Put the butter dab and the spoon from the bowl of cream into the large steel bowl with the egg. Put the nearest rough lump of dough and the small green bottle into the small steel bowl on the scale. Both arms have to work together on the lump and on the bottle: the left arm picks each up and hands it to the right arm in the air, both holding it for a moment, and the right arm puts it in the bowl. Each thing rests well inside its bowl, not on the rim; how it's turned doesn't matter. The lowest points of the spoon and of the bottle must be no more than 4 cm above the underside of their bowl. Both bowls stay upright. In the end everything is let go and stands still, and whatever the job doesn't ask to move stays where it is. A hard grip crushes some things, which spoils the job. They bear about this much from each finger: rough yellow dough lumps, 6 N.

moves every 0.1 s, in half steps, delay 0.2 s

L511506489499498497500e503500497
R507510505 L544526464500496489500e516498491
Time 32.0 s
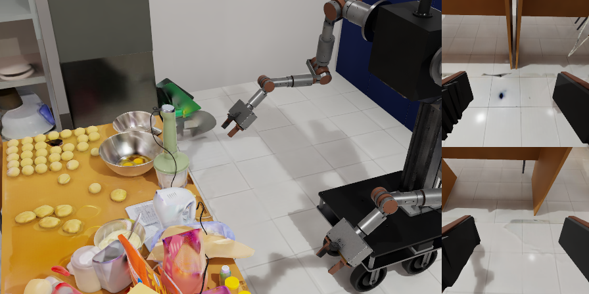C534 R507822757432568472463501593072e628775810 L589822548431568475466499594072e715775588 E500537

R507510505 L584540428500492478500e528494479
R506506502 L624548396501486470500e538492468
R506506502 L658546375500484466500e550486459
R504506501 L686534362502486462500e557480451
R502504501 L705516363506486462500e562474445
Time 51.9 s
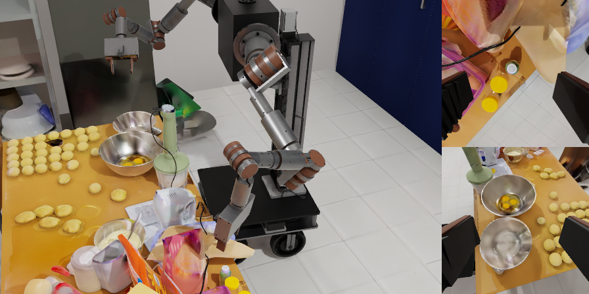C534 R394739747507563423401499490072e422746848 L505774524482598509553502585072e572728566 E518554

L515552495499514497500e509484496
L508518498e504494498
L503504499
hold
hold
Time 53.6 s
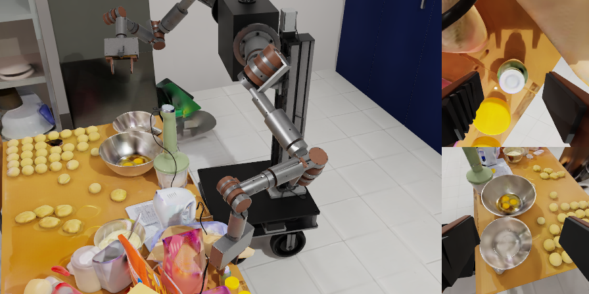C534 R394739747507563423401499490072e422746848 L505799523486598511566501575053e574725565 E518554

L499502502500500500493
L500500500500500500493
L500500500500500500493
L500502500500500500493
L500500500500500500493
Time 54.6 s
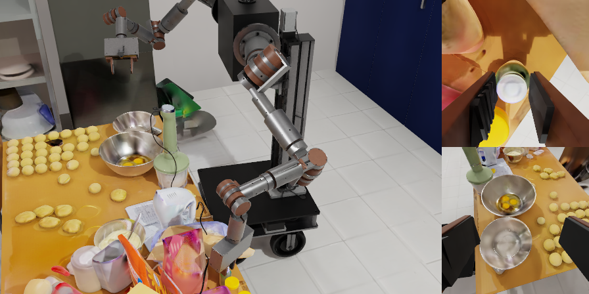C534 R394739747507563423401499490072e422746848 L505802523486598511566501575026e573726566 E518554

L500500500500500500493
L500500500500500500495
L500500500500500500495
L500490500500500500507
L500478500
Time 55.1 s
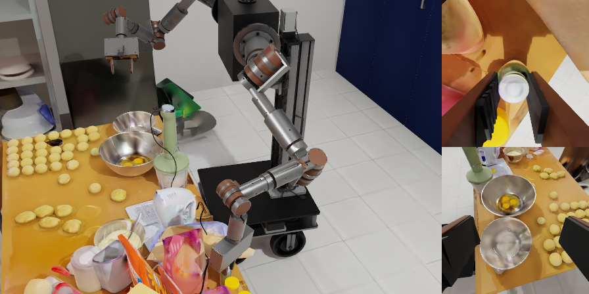C534 R394739747507563423401499490072e422746848 L505802523486598511566501575023e574726565 E518554

L498474499
L500476500
L500476500
L501474498
L499474497
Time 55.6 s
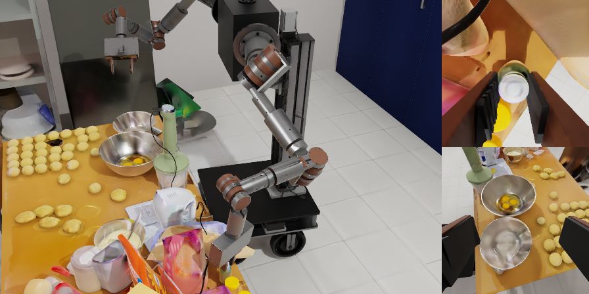C534 R394739747507563423401499490072e422746848 L505796523486598511566501575023e574725565 E518554

L498476499
L500476500
L500474500
L500486500
hold
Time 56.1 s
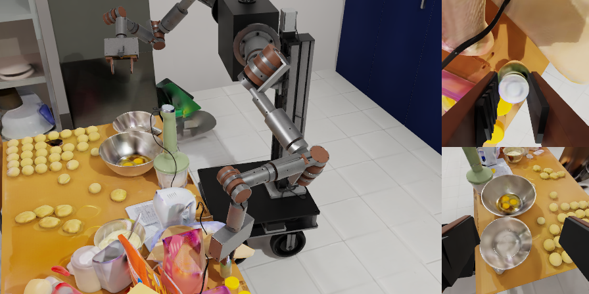C534 R394739747507563423401499490072e422746848 L505789523486598511566501575023e574723564 E518554

hold
hold
L493488492500496500500e495492493
L472456472497490501500e483470477
L443414455492484502500e468444459
L409380450488480505500e450422446
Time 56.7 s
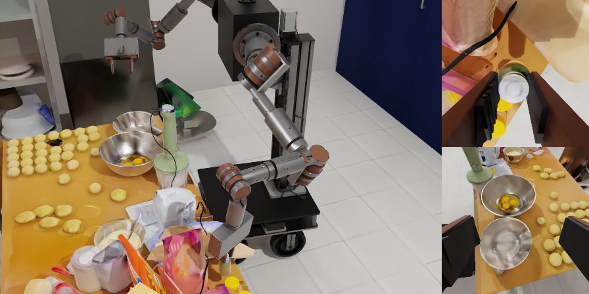C534 R394739747507563423401499490072e422746848 L503786522486598510564501577023e572720562 E518554

L377360461490480510500e430406441
L346350487493482512500e409400445
L323352522500484512500e389402452
L313366563506488513500e377410466
L318388596509492512500e375426481
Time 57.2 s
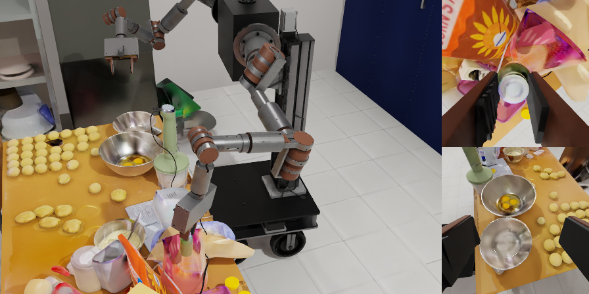C534 R394739747507563423401499490072e422746848 L472750514477597501547511588023e555699549 E518554

L336414616514494508500e378444494
L366438619516498505500e392458502
L403460601514500504500e420474507
L445480563509500501500e452488507
L482494524e482498503
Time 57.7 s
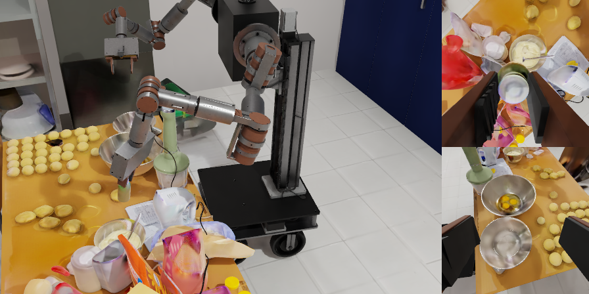C534 R394739748507563423401499490072e422746849 L428725542468594511539503592023e525682545 E518554

L497500505
hold
hold
hold
hold
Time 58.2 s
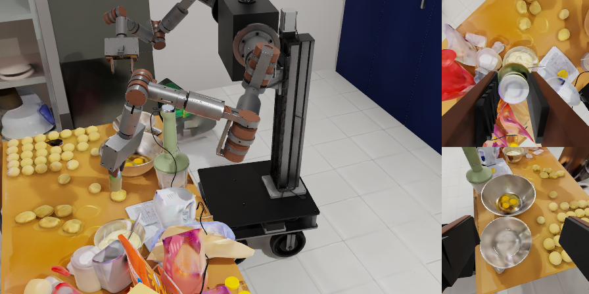C534 R394739748507563423400499490072e423746849 L423724548468594514540500592023e518680547 E518554

L489500507499502502500e495500501
L462502534496510502500e472496505
L430506570494518503500e442490513
L400514609492526507500e416490521
L385526651493534508500e395496534
L383540694496542507500e380504548
L393556734500546507500e371516564
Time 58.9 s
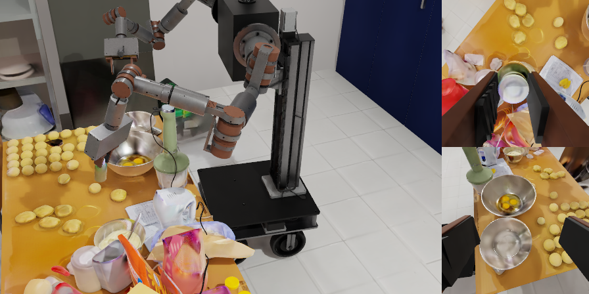C534 R394739747508563423401499490072e422746848 L406726566466593514553507585023e505679551 E518554

L415568767505548507500e372532578
L446574792512550507500e377546593
L483574805518550506500e388556602
L517568799521548503500e406562607
L547558779523542500500e422566607
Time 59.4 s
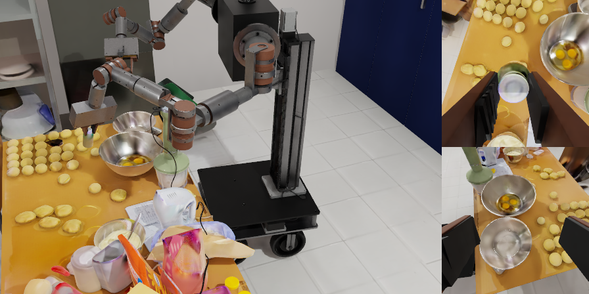C534 R394739747507563423401499490072e422746848 L384739628467589531581510558023e474685568 E518554

L566542746524536498500e443562599
L571528702522530499500e460554586
L561516648517520498500e475540564
L539508585511512497500e487524539
L514504529503506499500e496510516
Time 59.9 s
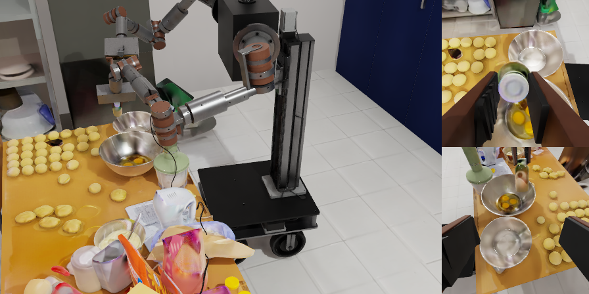C534 R394739748507563423400499490072e423746849 L395752699483579559597502525023e455701595 E518554

L501500505
hold
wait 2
R501508482497496498500e502502492
R505528438489490496500e511510476
R511554396481486496500e521520459
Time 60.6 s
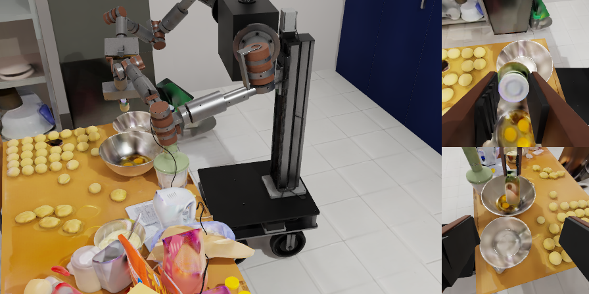C534 R394740748507563423401499490072e423747848 L400753710487576563598500520023e453704600 E518554

R517572381480486495500e528524451
R523574396484490496500e527520458
R518554432492496498500e518514473
R509524475e508506491
R502504497
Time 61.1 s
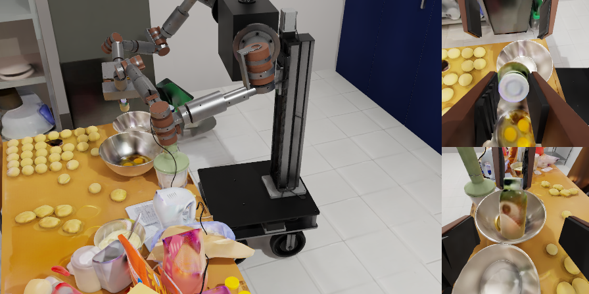C534 R397755722517550415402499480072e428751839 L400753710487576563598500520023e453704600 E518554

hold
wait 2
R501504491499500502495
R502508485499500502495
R504508486
R503506488498500499495
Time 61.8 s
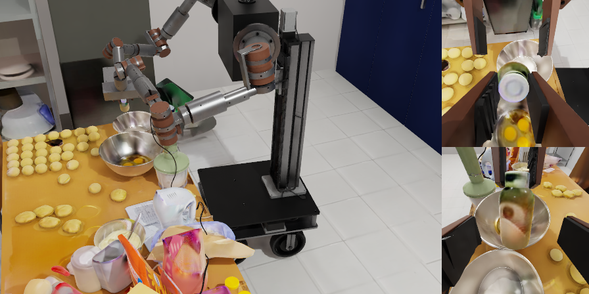C534 R398757719517550415402499479069e429751837 L400753709487576563598500520023e453704599 E518554

R503506488498500499495
R503506488500500500495
R502506489
R502506492500498500495
R502504492500500500495
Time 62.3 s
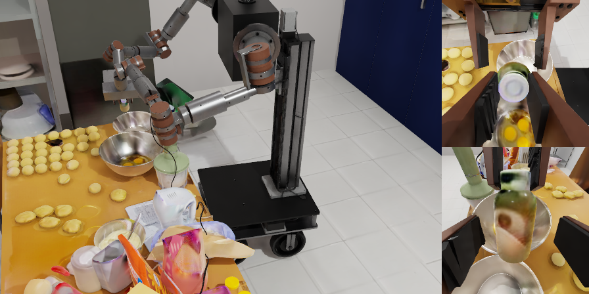C534 R398759716517549415402499480063e430752835 L400753709487576563598500520023e453704599 E518554

R501504491
R502504492
R502504492
R501504494
R502502497
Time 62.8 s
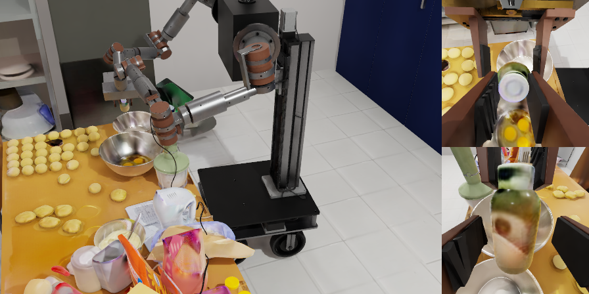C534 R399760713517549415402499480059e430752833 L400753709487576563598500520023e453704599 E518554

R500502496500498500495
R500502496500498500495
R500502496500500500495
R502502497500500500495
R502502497
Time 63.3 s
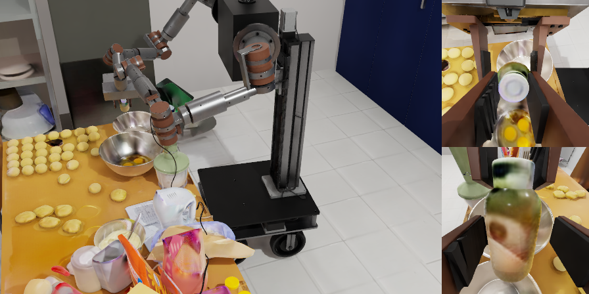C534 R398761712518549415402499479054e430752832 L400753709487576563598500520023e453704599 E518554

R500502496
R500502496
R500502496
R500502496
R500502496
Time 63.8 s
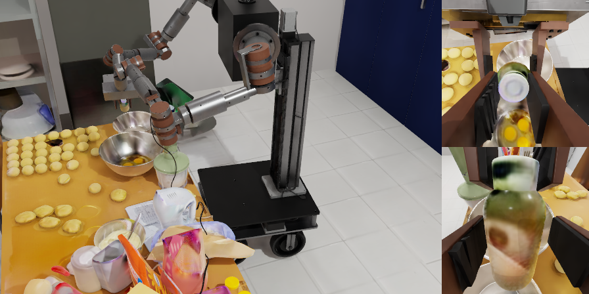C534 R399761711518549415402499479052e430752831 L400753709487576563598500520023e453704599 E518554

R502502497
hold
R500502500500500500495
R500502500500500500495
R500500500500500500495
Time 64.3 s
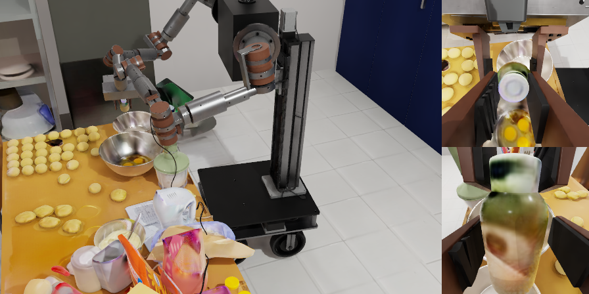C534 R399762710518549415402499479051e431752830 L400753709487576563598500520023e453704599 E518554

R501500498500500500495
R500500500500500500495
R500500500500500500495
R500500500500500500495
R500500500500500500495
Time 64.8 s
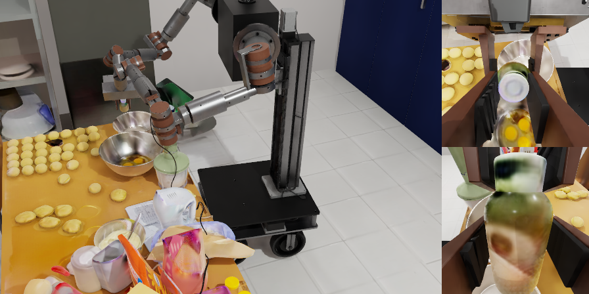C534 R399762710518549415402499479043e431752830 L400753709486576563598501521023e453704599 E518554

R500500500500500500495
R500500500500500500495
R498500499500500500495
R500500500500500500495
R500500500500500500507
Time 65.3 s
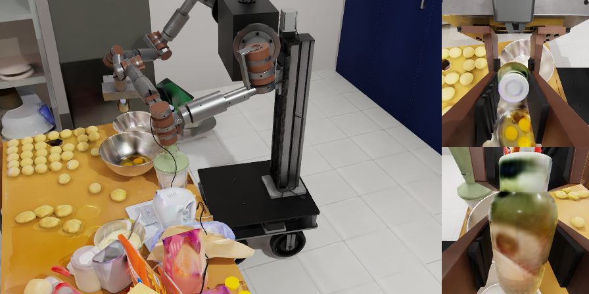C534 R399762710518549415402499479038e431752830 L399753709486576563598501521023e453704599 E518554

hold
hold
hold
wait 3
L500500500500500500514
L500500500500500500512
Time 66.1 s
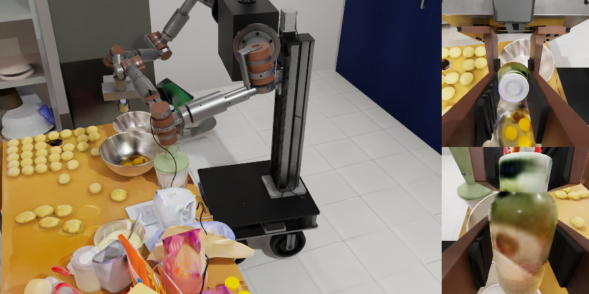C534 R399762710518549415402499479038e431752830 L399753709486576563598501521023e453704599 E518554

hold
hold
hold
hold
L502494492500500500512
L504486486500500500512
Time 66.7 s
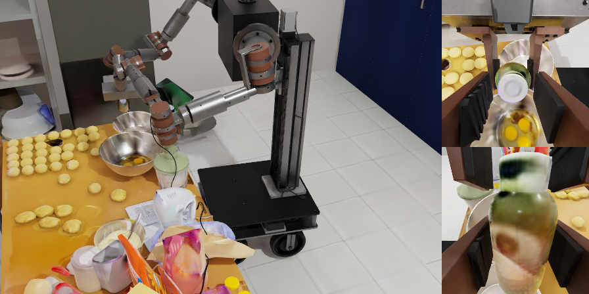C534 R399762710518549415402499479038e431752830 L400753709486576563598500521036e453703599 E518554

L502482485500498500515
L501482487500500500512
L502482485500500500515
L504482486500500500512
L501490491
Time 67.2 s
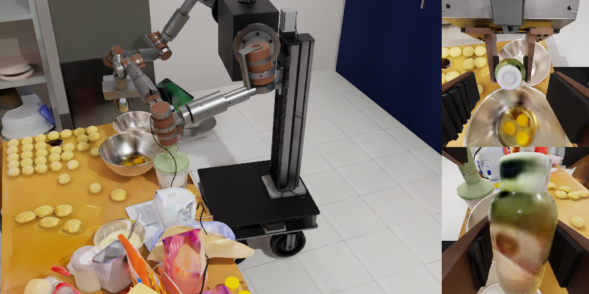C534 R399762710518549415402499479038e431752830 L401750706487576563598500520065e454702597 E518554

hold
hold
hold
L496512484496500500500e502504497
L486548436481498501500e509512489
L478586377463498500500e516522479
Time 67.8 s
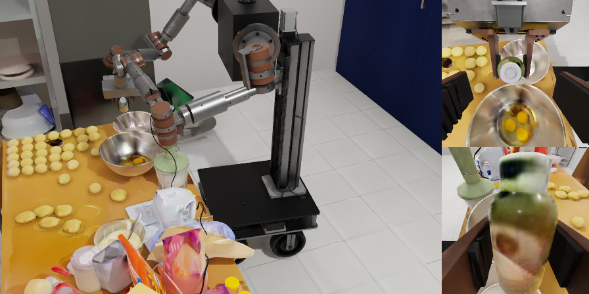C534 R399762710518549415402499479038e431752830 L401749704487577563598500520072e455702595 E518554

L483610329452498495500e521530475
L494614301445498492500e526532471
L510604289443498486500e528530472
L524582302450498483500e527528474
L529556341461498484500e524522479
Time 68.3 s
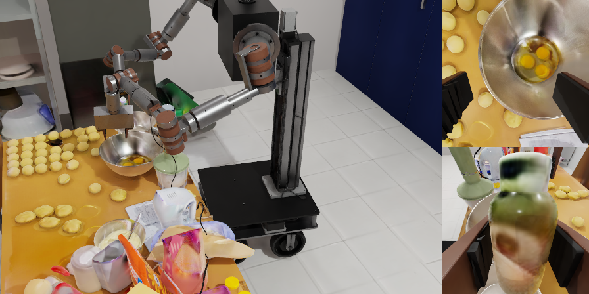C534 R399762710518549415402499479038e431752830 L397773662490596525598505519072e459707590 E518554

L521530406478498490500e514514487
L510512467493500496500e506506494
L503502495
hold
hold
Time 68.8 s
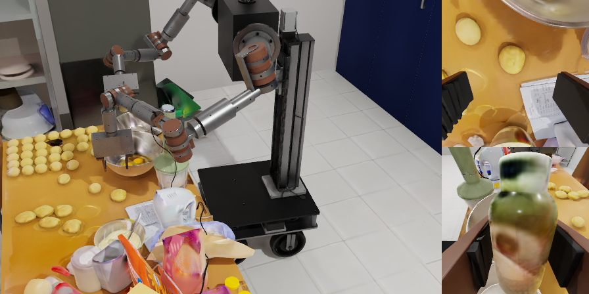C534 R399762710518549415402499479038e431752830 L402784633499600501598501520072e464712586 E518554

hold
L495502501e500508504
L482508508500504504500e501532519
L472520516499506509500e506562534
L476536518502504508500e513584546
L489552512e524598555
L509568501502496497500e532598560
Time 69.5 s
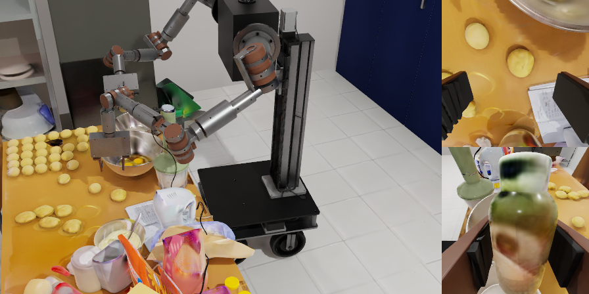C534 R399762710518549415402499479038e431752830 L397787634494600500598506517072e465721591 E518554

L528576495502494492500e537590556
L536568493502494489500e536570546
L528546495501494491500e522542529
L511518502e510516510
L502504501
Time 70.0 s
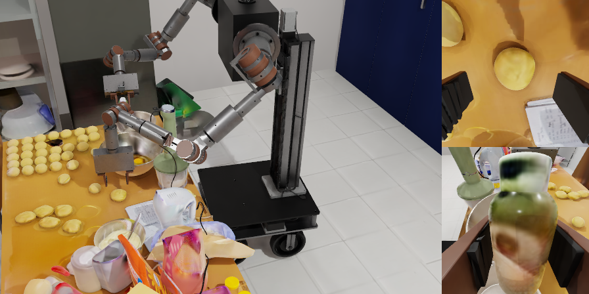C534 R399762710518549415402499479038e431752830 L401803632499600500598501521072e473742604 E518554

hold
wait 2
R504508500505500499500e501500498
R514528504516500496500e498496492
R524552507530500492500e494490483
R528572516543502490500e490484473
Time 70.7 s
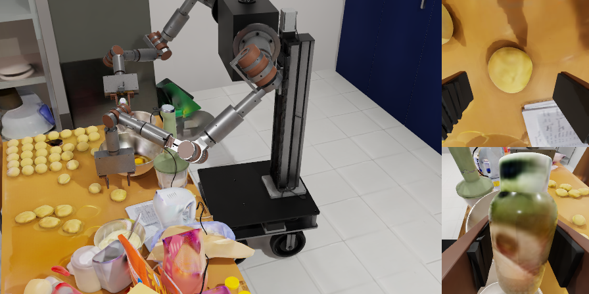C534 R400764710518552417402501479038e430751829 L402804633499600500598500521072e473744605 E518554

R525580528552508490500e488480468
R517580542560514493500e489476464
R506574554564518497500e487472458
R493560565563524504500e489470459
R482542571560530509500e490472462
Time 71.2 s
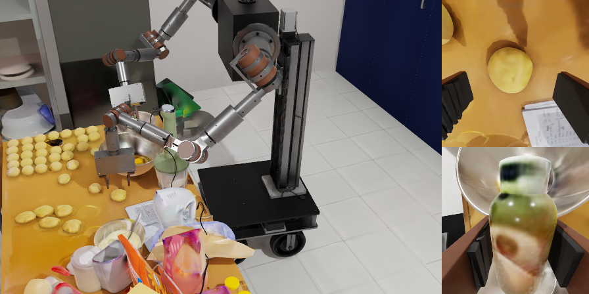C534 R406786719519584449402518493038e428747822 L402804633499600500598500521072e473744605 E518554

R475524568553530512500e490472465
R473508558544528516500e492476470
R479500545531522513500e494482478
R488498525517512507500e498490487
R493498508505504503500e499496495
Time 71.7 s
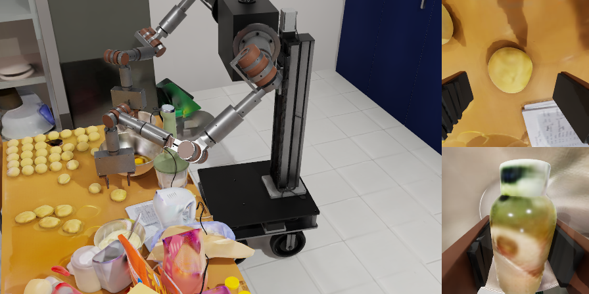C534 R401795737503600492404506526038e426740813 L402804633499600500598500521072e473744605 E518554

hold
hold
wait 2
R500512500502500501490
R500522500
R503524499
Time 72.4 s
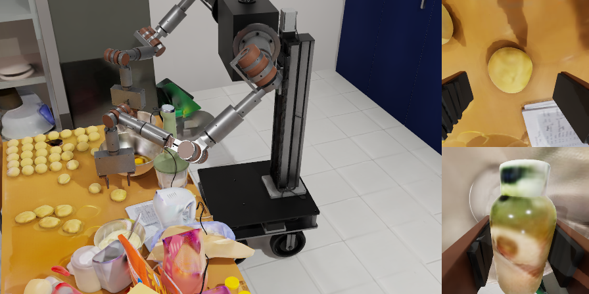C534 R399795740500600499405500531038e425739811 L402804633499600500598500521072e473744605 E518554

R502526501
R500526500
R500526500
R502524501
R502524501
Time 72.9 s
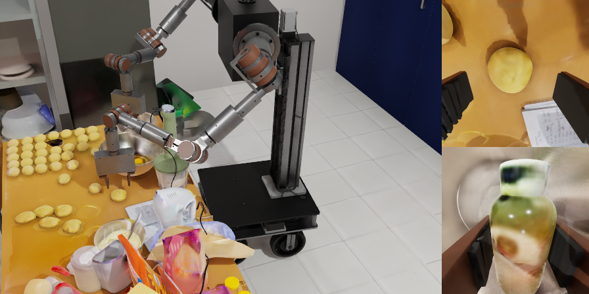C534 R398801739499600499405500531038e427740811 L402804633499600500598500521072e473744605 E518554

R500526500
R500526500
R502520501
R502514501
R500506500498500499514
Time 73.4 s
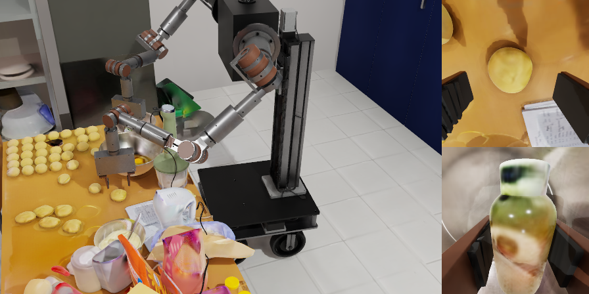C534 R398808739499600499405500531038e428742811 L402804633499600500598500521072e473744605 E518554

R500502500500500500512
hold
hold
hold
hold
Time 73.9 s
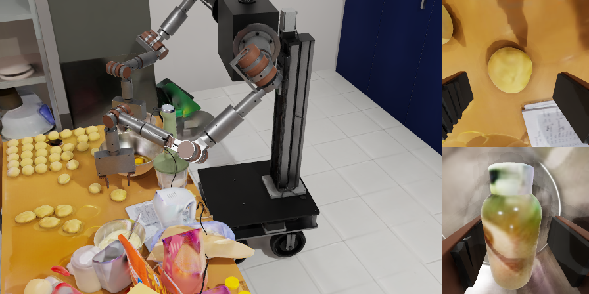C534 R399809740499600499405500531050e429742811 L402804633499600500598500521072e473744605 E518554

R500490500
R500478500
R500476500
R500476500
R498476499
R498476499
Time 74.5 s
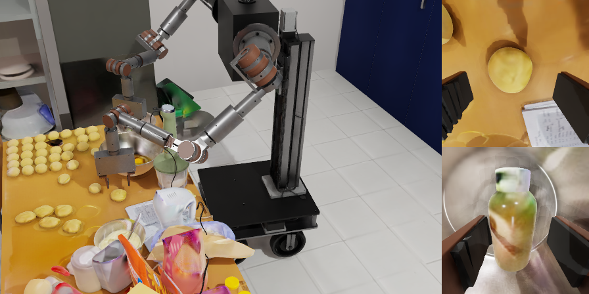C534 R399806740500600500405500531050e428742811 L402804633499600500598500521072e473744605 E518554

R500476500
R498476499
R498478499
R500476500
R500486500
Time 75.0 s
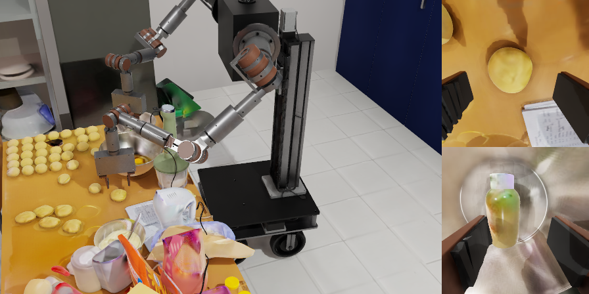C534 R399799740499600500405500531050e427740811 L402804633499600500598500521072e473744605 E518554

hold
hold
hold
R501496494497506498500e499502502
R505482475486516492500e501502503
R510466455474530485500e501504503
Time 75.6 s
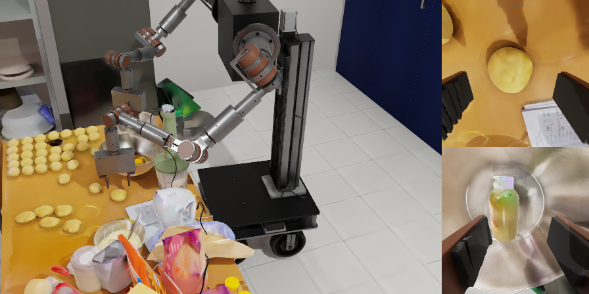C534 R400797739500600499405500531050e426739811 L402804633499600500598500521072e473744605 E518554

R512446440467542477500e501506503
R508426433461548471500e501504503
R500408428457554466500e501506505
R490396437458556460500e500506504
R482386448459552458500e500506504
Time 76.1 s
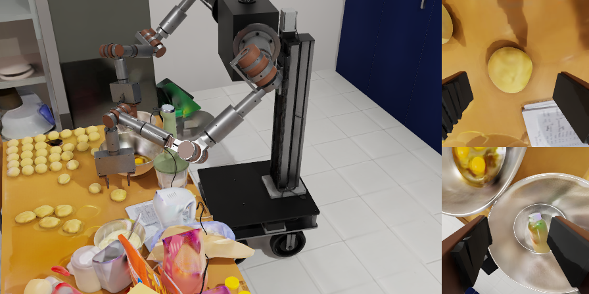C534 R401781724514593467426532559050e426740812 L402804633499600500598500521072e473744605 E518554

R474388462463546460500e499506506
R475402476469538466500e499504506
R477424487476526474500e500504504
R484456495486514485500e501502503
R494484499496506495500e500500500
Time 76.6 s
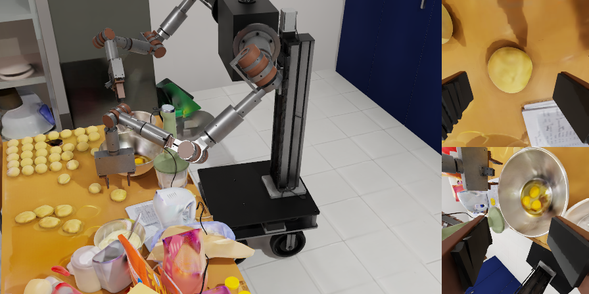C534 R396752713521568430474573563050e426741813 L402804633499600500598500521072e473744605 E518554

hold
hold
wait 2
L498506499500510500500e502500497
L496520495500530500500e501498494
L495530493500542500500e502498492
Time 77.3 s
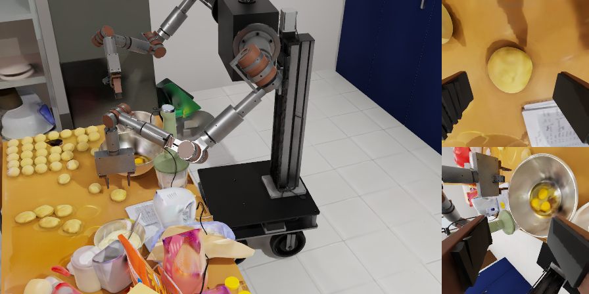C534 R395748712521564426480577561050e426741813 L402805633499600500598500520072e473744605 E518554

L496524491500532500500e502498492
L499510495500512500500e502500497
hold
hold
hold
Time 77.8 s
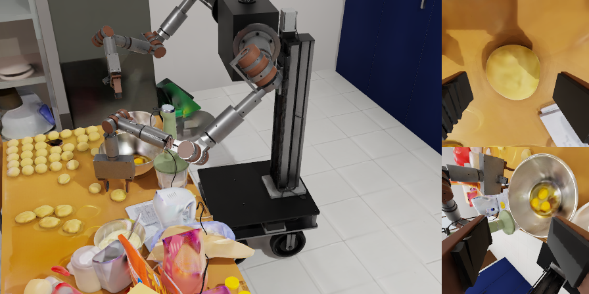C534 R395748712521564426480577561050e426741813 L401809631499600501600501495072e474744604 E518554

hold
L502510501
L500522500
L501526498
L502522501
L502514501
L500510500
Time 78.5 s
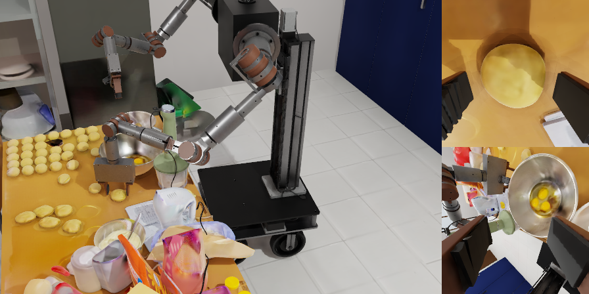C534 R395748712521564426480577561050e426741813 L401814631499600501600501496072e474744605 E518554

L500512500
L501508498500500500481
L500502500500500500481
L500500500500500500495
hold
